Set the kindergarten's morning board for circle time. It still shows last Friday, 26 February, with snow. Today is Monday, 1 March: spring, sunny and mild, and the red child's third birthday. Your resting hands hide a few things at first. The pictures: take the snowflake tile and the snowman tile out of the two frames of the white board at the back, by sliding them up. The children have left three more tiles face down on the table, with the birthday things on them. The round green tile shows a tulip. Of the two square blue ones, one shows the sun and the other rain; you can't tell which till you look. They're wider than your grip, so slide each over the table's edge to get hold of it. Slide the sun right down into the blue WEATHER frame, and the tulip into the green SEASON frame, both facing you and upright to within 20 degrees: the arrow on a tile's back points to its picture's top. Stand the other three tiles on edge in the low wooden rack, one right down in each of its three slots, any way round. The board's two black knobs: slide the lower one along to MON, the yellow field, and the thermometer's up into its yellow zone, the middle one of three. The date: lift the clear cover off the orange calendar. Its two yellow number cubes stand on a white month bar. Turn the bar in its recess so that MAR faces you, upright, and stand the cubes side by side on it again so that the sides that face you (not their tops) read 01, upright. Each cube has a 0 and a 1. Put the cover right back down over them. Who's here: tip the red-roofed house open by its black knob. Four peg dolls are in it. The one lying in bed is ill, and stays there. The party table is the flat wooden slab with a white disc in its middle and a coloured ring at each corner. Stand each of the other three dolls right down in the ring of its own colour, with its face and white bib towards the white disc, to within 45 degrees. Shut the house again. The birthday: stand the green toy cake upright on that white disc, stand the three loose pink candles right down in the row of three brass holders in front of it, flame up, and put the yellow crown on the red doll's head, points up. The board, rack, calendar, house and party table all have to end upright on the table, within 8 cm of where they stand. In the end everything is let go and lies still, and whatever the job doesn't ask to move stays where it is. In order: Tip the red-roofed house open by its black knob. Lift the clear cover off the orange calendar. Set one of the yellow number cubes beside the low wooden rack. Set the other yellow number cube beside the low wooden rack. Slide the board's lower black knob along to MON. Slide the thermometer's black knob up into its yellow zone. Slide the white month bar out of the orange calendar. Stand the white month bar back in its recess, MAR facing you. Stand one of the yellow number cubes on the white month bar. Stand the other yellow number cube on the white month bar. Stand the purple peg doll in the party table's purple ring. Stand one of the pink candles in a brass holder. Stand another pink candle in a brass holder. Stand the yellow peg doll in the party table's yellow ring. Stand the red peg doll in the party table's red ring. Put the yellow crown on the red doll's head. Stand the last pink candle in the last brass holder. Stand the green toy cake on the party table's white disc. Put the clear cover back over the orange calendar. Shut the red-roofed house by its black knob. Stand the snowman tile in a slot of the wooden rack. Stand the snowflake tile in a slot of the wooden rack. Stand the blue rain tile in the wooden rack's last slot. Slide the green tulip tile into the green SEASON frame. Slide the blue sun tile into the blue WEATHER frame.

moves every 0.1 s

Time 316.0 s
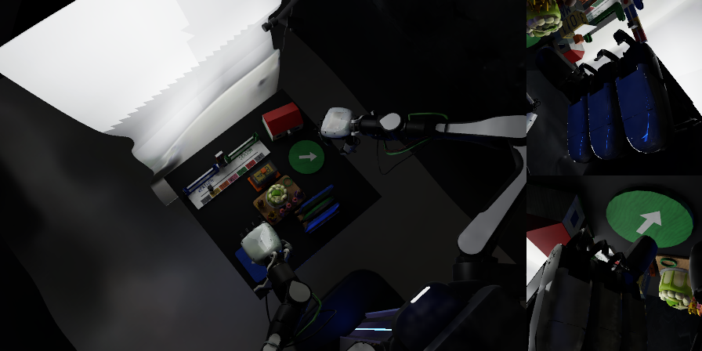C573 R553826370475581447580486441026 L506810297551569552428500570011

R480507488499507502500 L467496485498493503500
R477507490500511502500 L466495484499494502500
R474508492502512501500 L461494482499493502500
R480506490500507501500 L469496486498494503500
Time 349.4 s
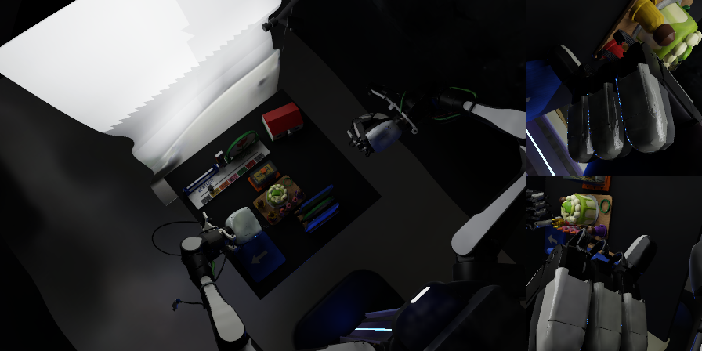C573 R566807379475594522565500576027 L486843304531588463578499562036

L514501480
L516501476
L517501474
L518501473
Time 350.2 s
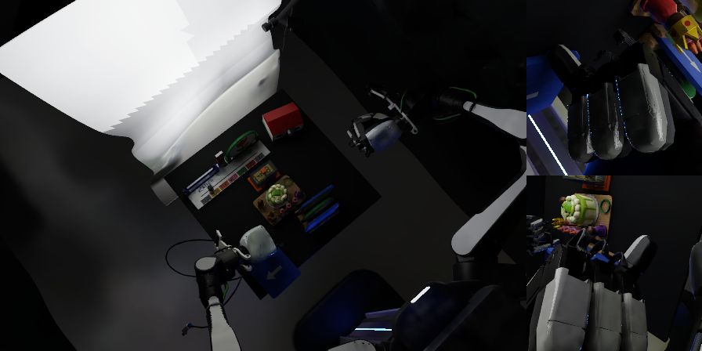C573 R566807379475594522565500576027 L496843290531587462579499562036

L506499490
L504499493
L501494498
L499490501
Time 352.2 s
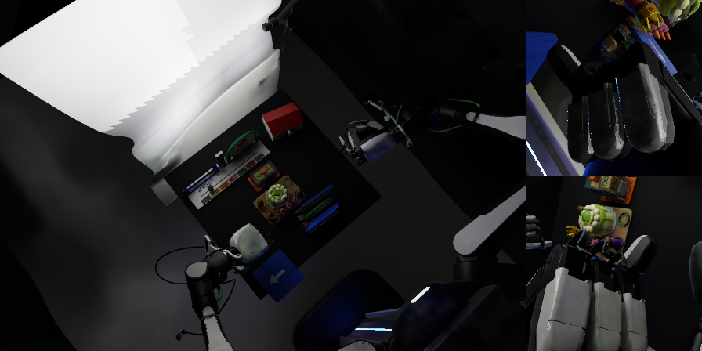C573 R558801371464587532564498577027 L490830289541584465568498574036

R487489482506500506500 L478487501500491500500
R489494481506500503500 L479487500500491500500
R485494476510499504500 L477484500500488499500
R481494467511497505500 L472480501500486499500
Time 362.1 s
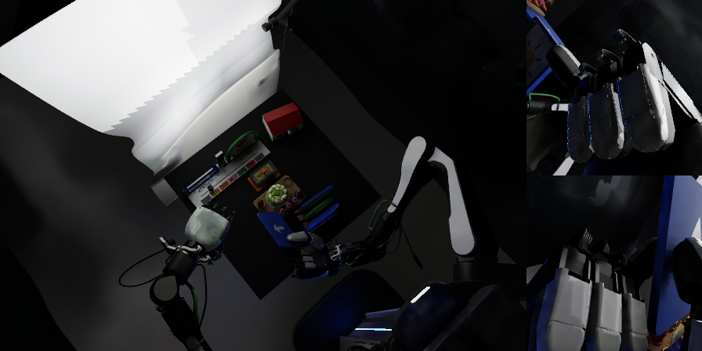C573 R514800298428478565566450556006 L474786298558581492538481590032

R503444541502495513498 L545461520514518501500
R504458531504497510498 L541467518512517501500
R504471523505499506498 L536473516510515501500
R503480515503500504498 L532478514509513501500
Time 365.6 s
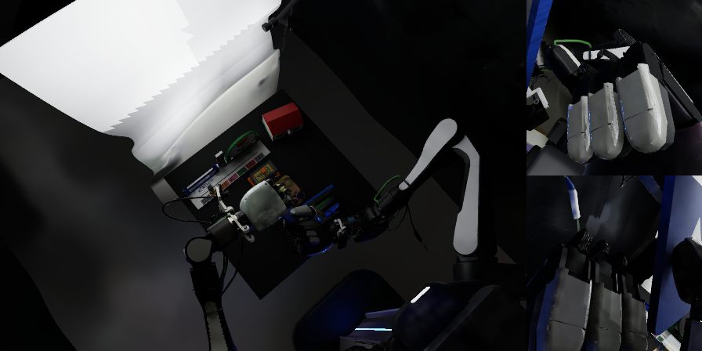C573 R515784310428467561569457558006 L507772313554584494572458556032

L501507503
L501507503
L501507503
L501505502
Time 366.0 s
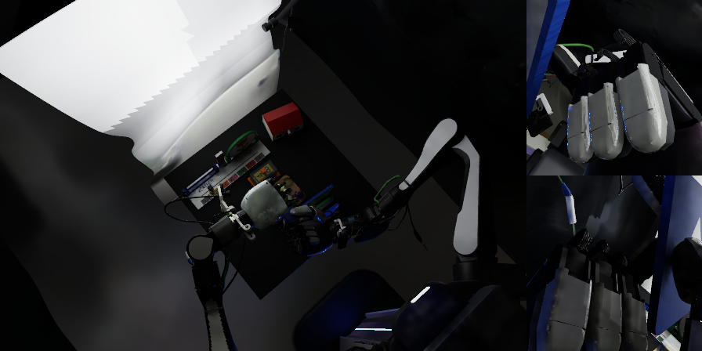C573 R515784310428467561569457558006 L507775314554584494571458556032

L500504501
L499502501500500500470
L499500501500500500470
L500500501500500500484
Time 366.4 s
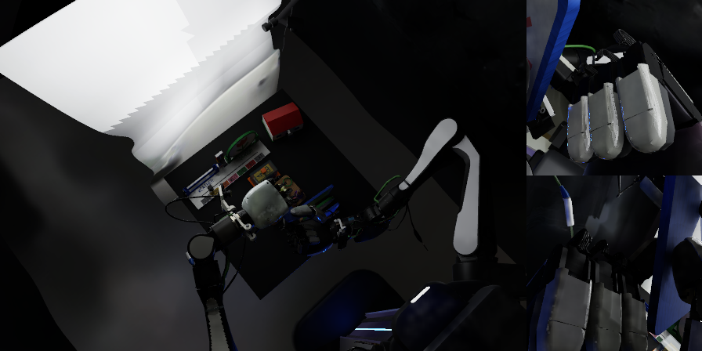C573 R515783310429466562570457557006 L507775314554584494572459556006

L499499500
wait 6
R500501500500500500530
R500501499500500500530
R500501500500500500522
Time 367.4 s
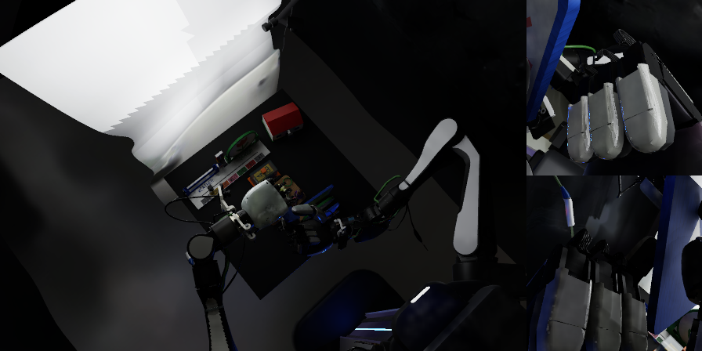C573 R515783310429466561570457557019 L507775314554584493572459557006

R500501501500500500514
R500500500500500500509
R500500500500500500506
R500500500500500500505
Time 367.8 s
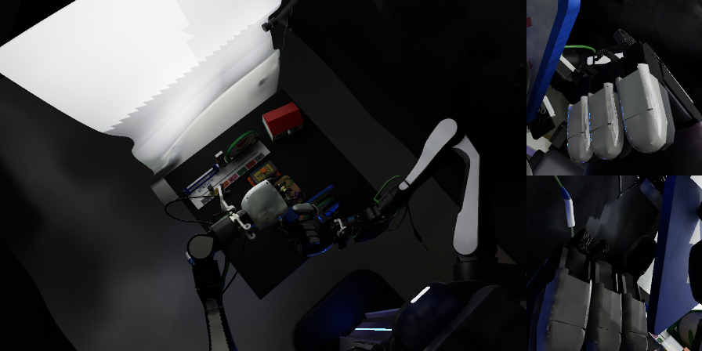C573 R515783309429466561570457558025 L507775314554584493572459557006

R500500500500501500505
R500500500500500500505
R504501494500500500505
R508502488500500500505
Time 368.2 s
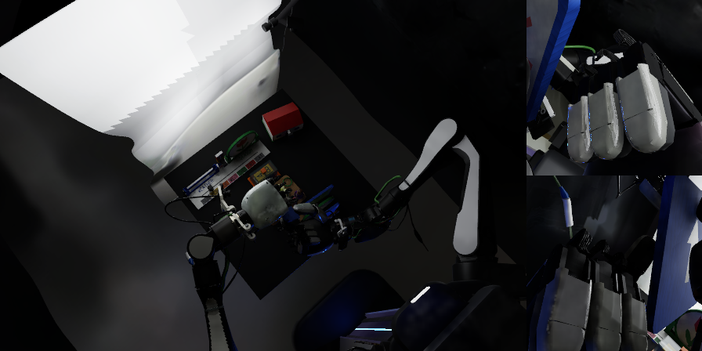C573 R516783309429465561570457556026 L507775314554584493571459557006

R516501482498501499500
R521499478
R527499494497504497500
R531500511495508496500
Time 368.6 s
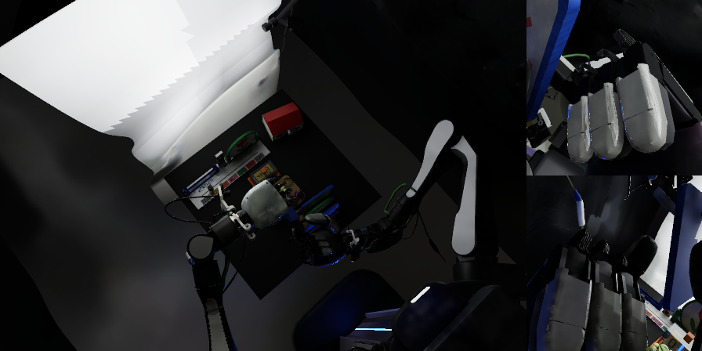C573 R524783304430469565571458556026 L507775314554584493571459556006

R532500522497510496500
R530501526499511495500
R529502527500511494500
R530503528500512494500
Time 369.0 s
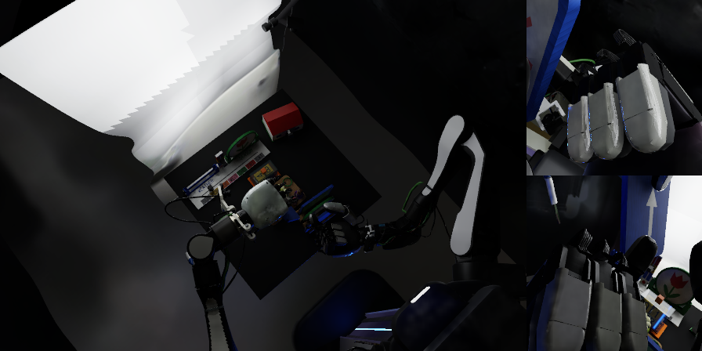C573 R536784313438475575576454547026 L507775314554584493571459556006

R523502521501509496500
R522503521502508496500 L494500501500497499498
R525504524503509495500 L488500501500494499498
R528505527504511494500 L484501500500493499498
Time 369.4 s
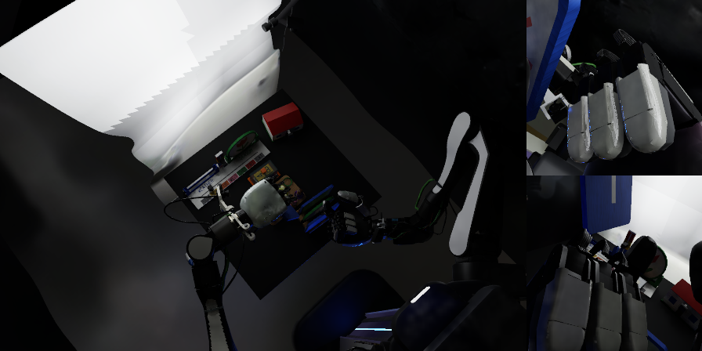C573 R545786321447477581578449537026 L506775315555584495569458558006

R521503521504508495500 L486501500501494499498
R521503521505508495500 L483503501500492499498
R525504524506508494500 L479505501499489498498
R528506527506509494500 L475506501499487498498
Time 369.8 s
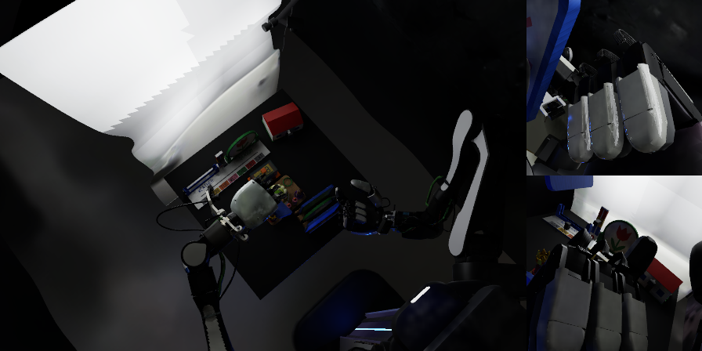C573 R554788330454476586577442525026 L500775316557582502561456565006

R521504520506507495500 L479505500500490499498
R521503519507507495500 L476510499498487499498
R524504522507507495500 L471516499496483499498
R517503516505505496500 L466522498495481500498
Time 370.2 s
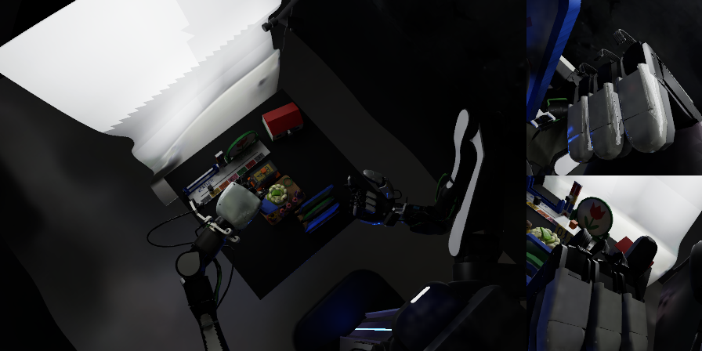C573 R563789337461473588575436514026 L490779317557582511547457577006

R506500507503502498500 L467524495494481500498
L478517495496488499498
L480518494495488500498
L477523495493485501498
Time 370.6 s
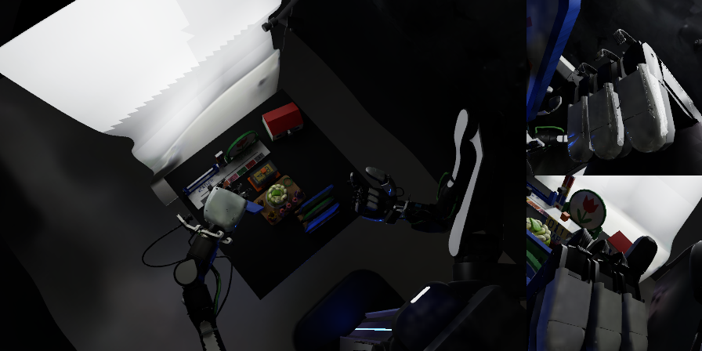C573 R564790339462472588575435512026 L480786316554582517530462587006

L481519495495488501498
L481519494494488501498
L479523494493485501498
L478526499492482503498
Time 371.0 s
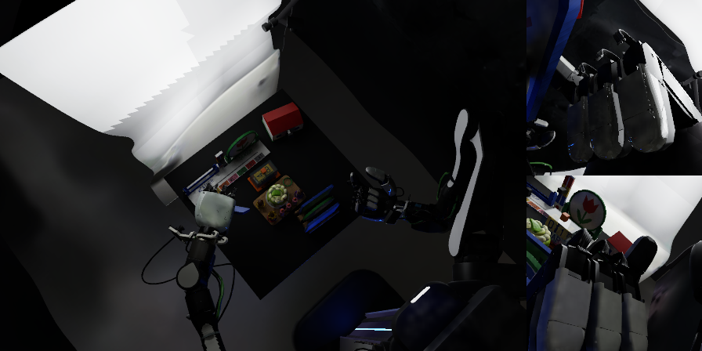C573 R564789339462472588575435512026 L472795315549585521513469594006

L482525502492482502498
L485517509494482501498
L486511515496481501498
L487505526497482501498
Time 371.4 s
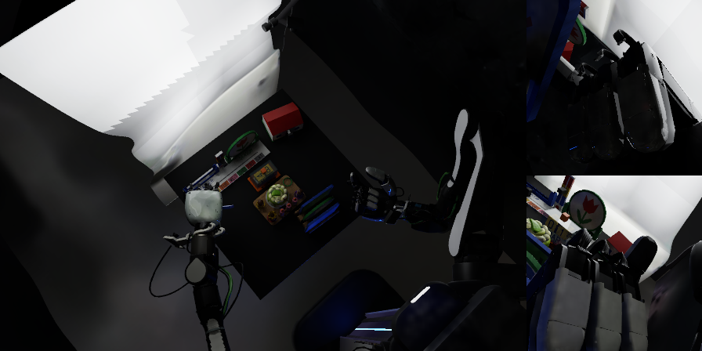C573 R564789339462472588575435512026 L463800318540588527486476596006

L489501532498482499498
L495499525499490501498
L494500526498490500498
L490500532496487499498
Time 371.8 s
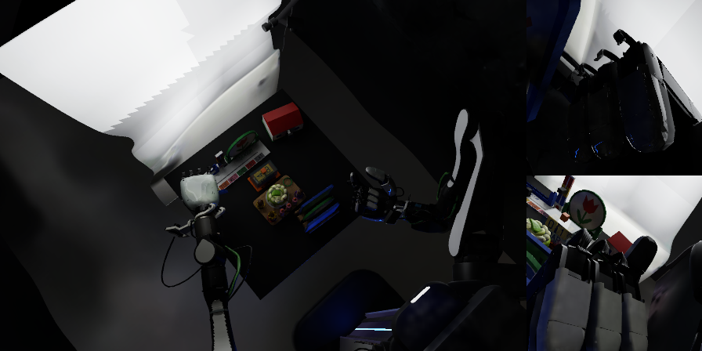C573 R564789339462472588575435512026 L458801327534589532469479593006

L491500528496488499498
L497502532496489496498
L492504533493488498498
L493503527495490498498
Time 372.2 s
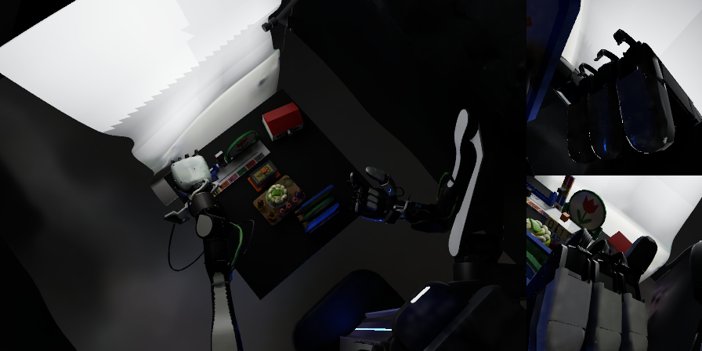C573 R564789339462472588575435512026 L454802337531590531452487587006

L496504524495491498498
L495506522494491499498
L494507521494491499498
L498504516496495500498
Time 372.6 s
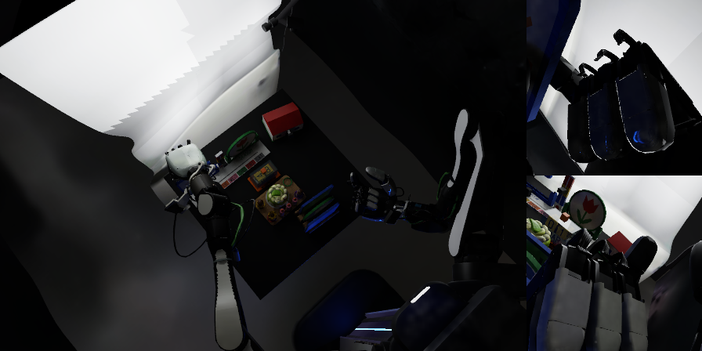C573 R564789339462472588575435512026 L451804344530591528441494581006

L501506512497497500498
L501507509497497500498
L501508507497497500498
L501508506497498500498
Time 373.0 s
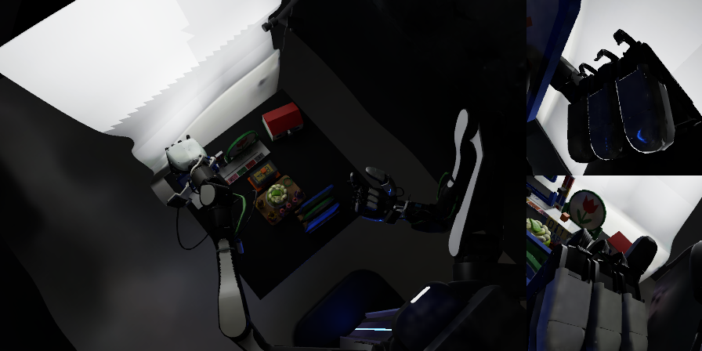C573 R564789339462472588575435512026 L451805347529592526438497579006

L501508506497498500498
L501507505498498500498
L501506504
L501505503
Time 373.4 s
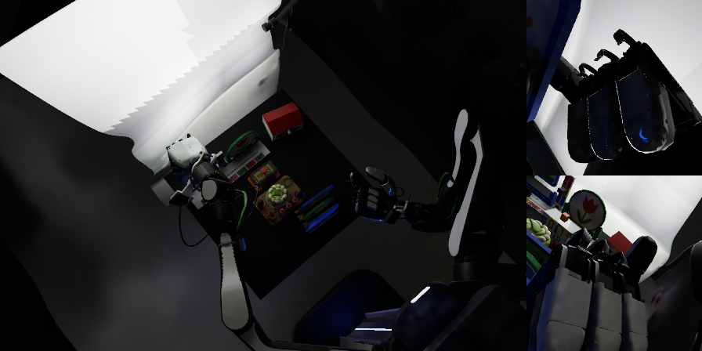C573 R564789339462472588575435512026 L451808348529592525436499577006

L500503502
L499502501
hold
hold
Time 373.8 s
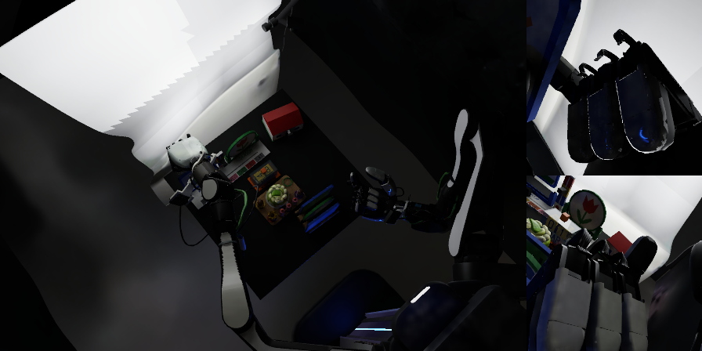C573 R564789339462472588575435512026 L451808349529592525436499577006

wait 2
L501502500
L503503501
L503505501500499501498
L503506501
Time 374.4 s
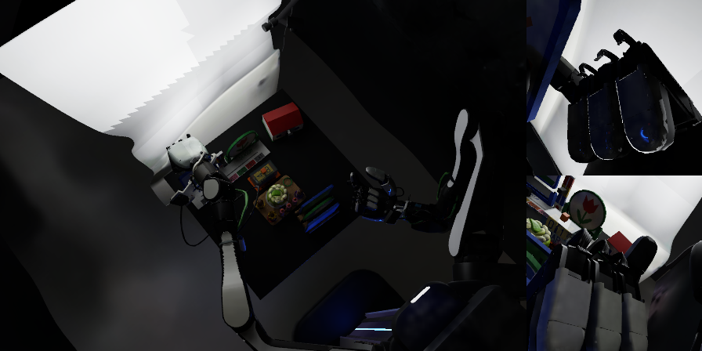C573 R564789339462472588575435512026 L451809349528592526435498576006

L502507500
L500507500500500501498
L499507500
L500508499
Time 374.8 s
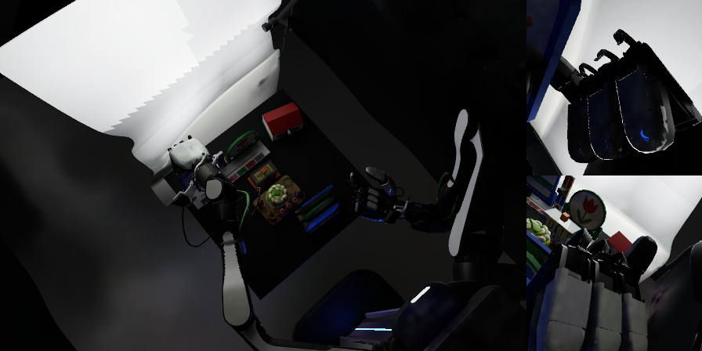C573 R564789339462472588575435512026 L451812349527593526435498576006

L501507500
L500507500
L500507500
L500508499
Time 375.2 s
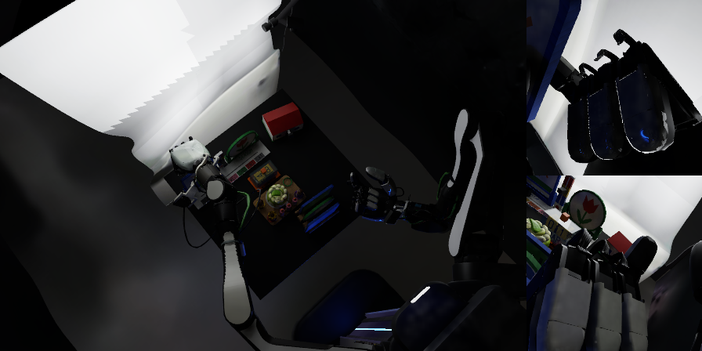C573 R564789339462472588575435512026 L451815349527593526435498576006

L500508499
L499508499
L500507500
L500508500
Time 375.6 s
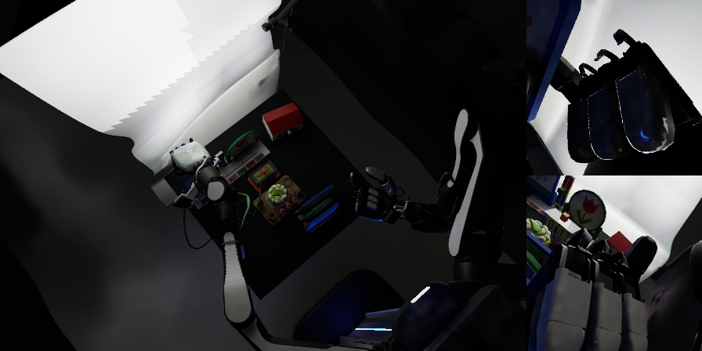C573 R564789339462472588575435512026 L451817349527593526435498576006

L500508500
L500508499
L500507499
L500506500
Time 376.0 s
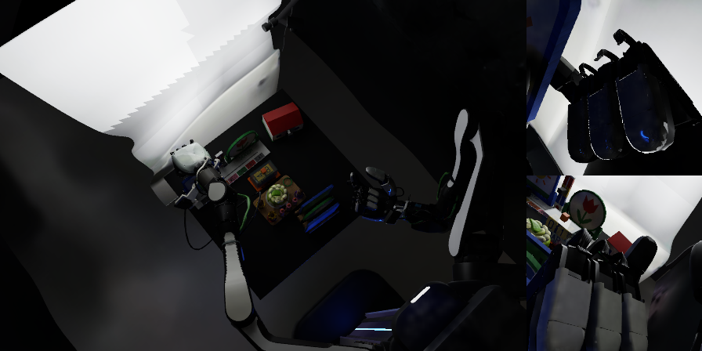C573 R564789339462472588575435512026 L451820349527593526435498576006

L500504500
hold
hold
hold
L501501500499500500520
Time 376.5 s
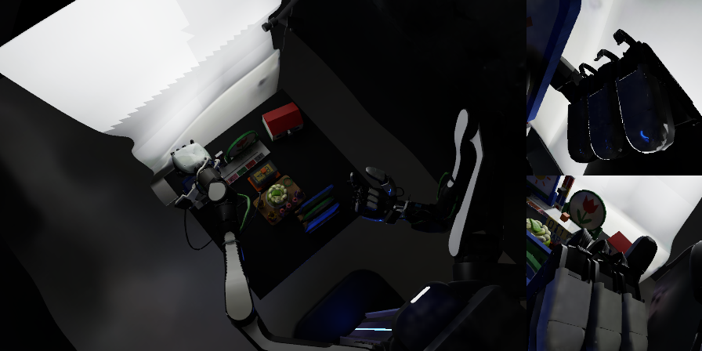C573 R564789339462472588575435512026 L451821349527593525435498576006

L500500500499500500520
L500500500500500500514
L500500500500500500509
L499500499500500500506
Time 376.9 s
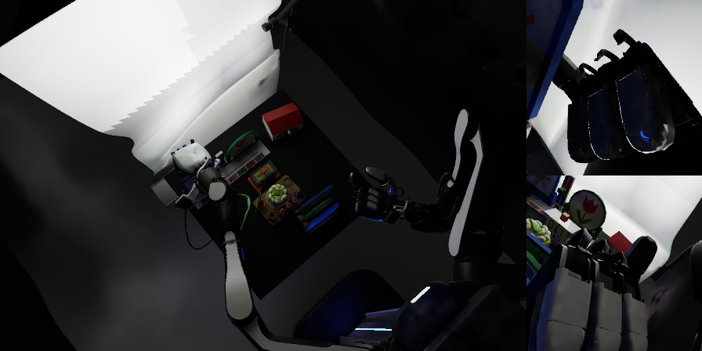C573 R564789339462472588575435512027 L451821349527593525435498576016

L500500499500499500505
L499500499500500500505
hold
L498494499
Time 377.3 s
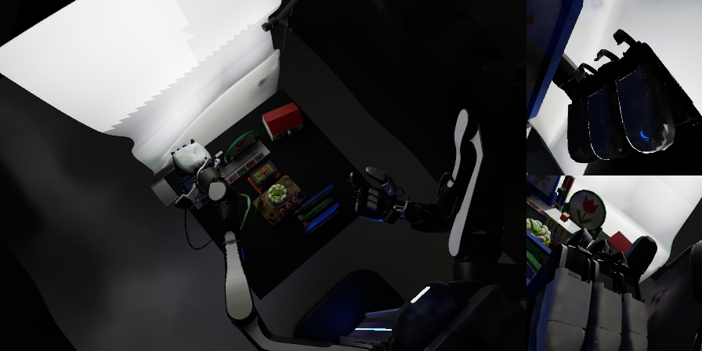C573 R564789339462472588575435512027 L452821349527593525436498577017

L497490497500499500500
L498479497
L498471494
L501468480
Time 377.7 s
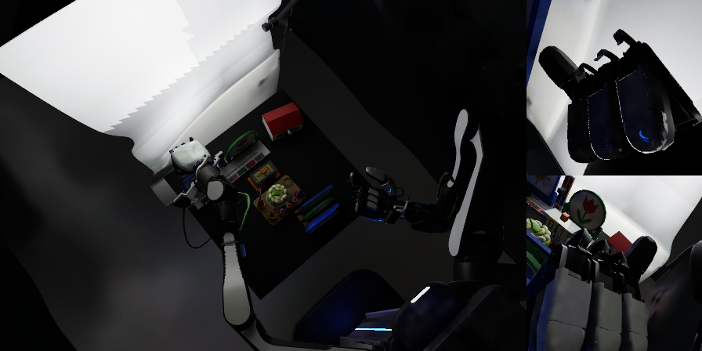C573 R564789339462472588575435512027 L452813347527593525436498577018

L503470464
L501479456
L498487454499499500500
L499491456
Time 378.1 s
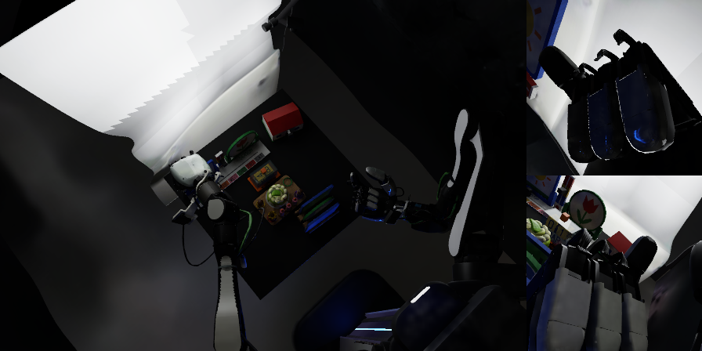C573 R564789339462472588575435512027 L454806333527593524436499577018

L499494471
L500495471
L501495465
L504495460
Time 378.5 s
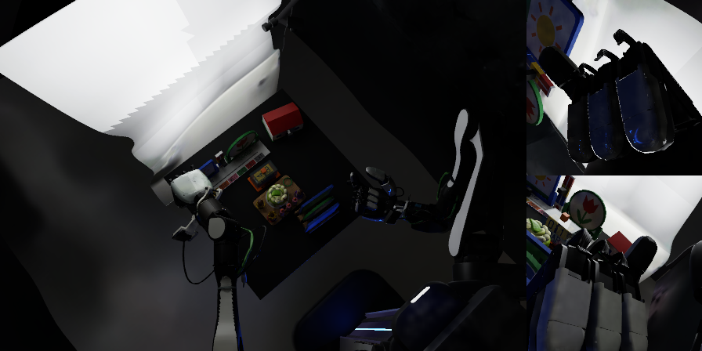C573 R564789339462472588575435512027 L455804322527593524437499577018

L499496470
L499498470499499501500
L502499465
L505500461499501500500
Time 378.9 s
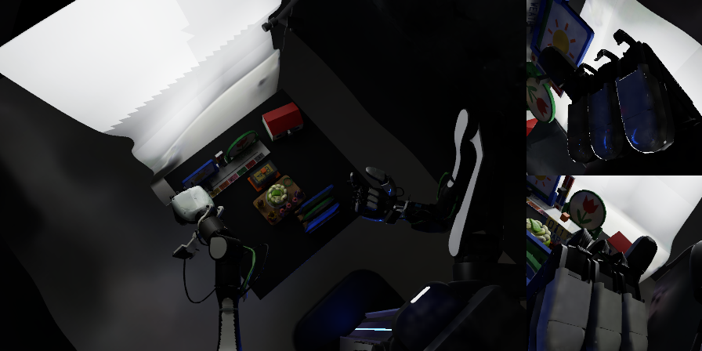C573 R564789339462472588575435512027 L456803311527594523437499578018

L500500470
L499502471
L501503472
L503503473
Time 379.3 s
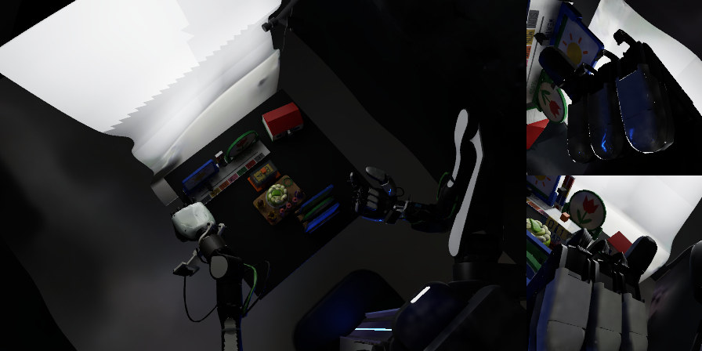C573 R564789339462472588575435512027 L457804301527594523437499577018

L500502475
L500502480
L500501486
L500502489
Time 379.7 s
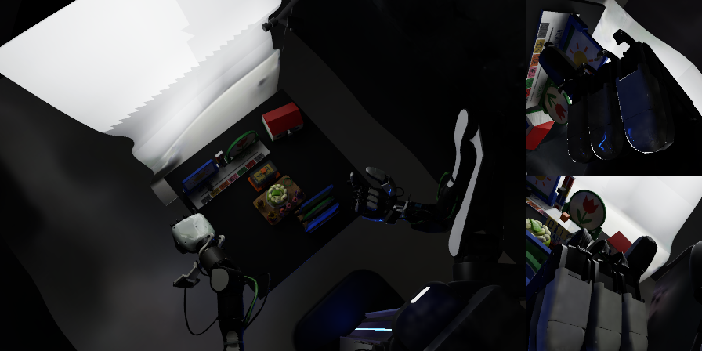C573 R564789339462472588575435512027 L457804294527594523436499577018

L501502491
L501503491
L501503491
L500503490
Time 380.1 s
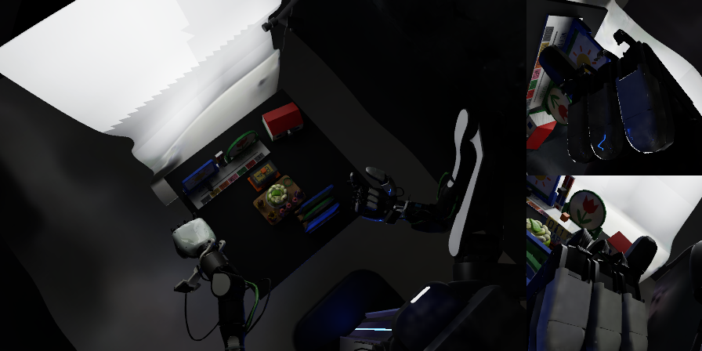C573 R564789339462472588575435512027 L457805292527594523436499577018

L500503491
L500502494
L500501497
hold
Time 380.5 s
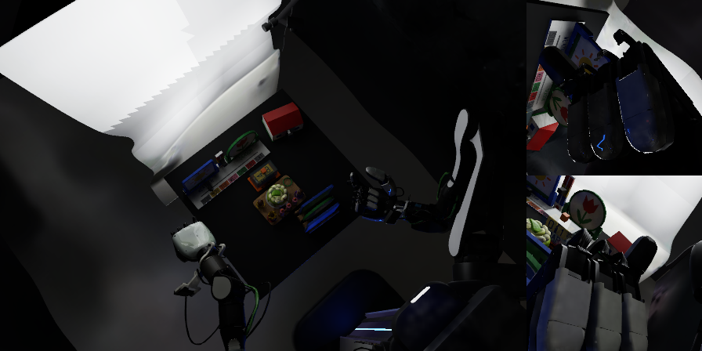C573 R564789339462472588575435512027 L457806290527594523436500577018

hold
hold
hold
hold
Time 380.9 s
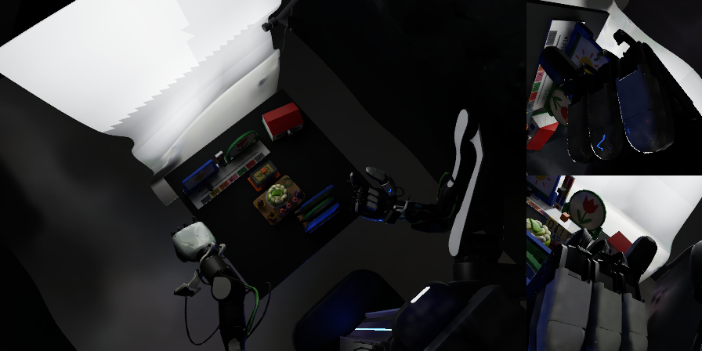C573 R564789339462472588575435512027 L457806290527594523436500577018

hold
hold
hold
hold
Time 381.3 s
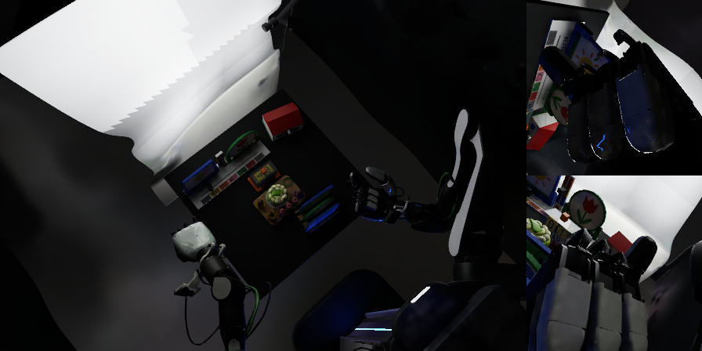C573 R564789339462472588575435512027 L457806290527594523436500577018

hold
hold
hold
hold
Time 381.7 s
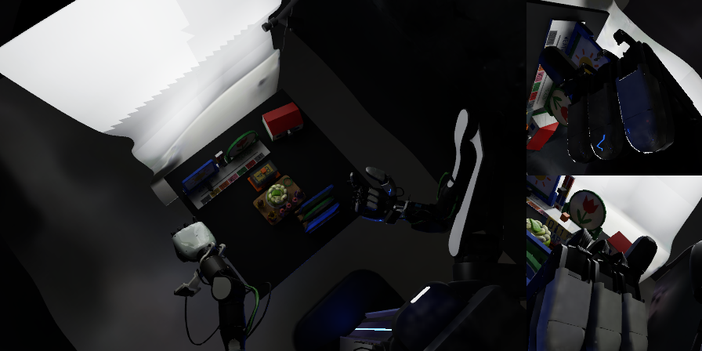C573 R564789339462472588575435512027 L457806290527594523436500577018

done
